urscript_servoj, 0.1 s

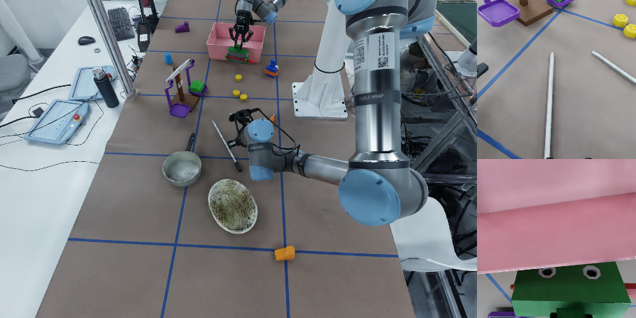R joints 41 -85 98 -23 120 -173, 424 -262 137, 16 61 -77, -96 27 2, 29. L joints -38 -83 -99 -166 -112 -16, 396 384 108, 26 -52 -82, -88 -47 2, 32. Camera 366 1136 1015, 2 -59 -81, -100 -4 0
servoj([0.7076, -1.4800, 1.7177, -0.3967, 2.1013, -3.0262]) # right
rq_move(170) # right
servoj([-0.6718, -1.4543, -1.7281, -2.8953, -1.9518, -0.2791]) # left
rq_move(162) # left

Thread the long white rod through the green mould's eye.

servoj([0.7103, -1.4677, 1.7022, -0.3996, 2.1090, -3.0276]) # right
rq_move(255) # right
servoj([-0.7112, -1.3893, -1.6080, -3.0570, -1.9908, -0.2353]) # left
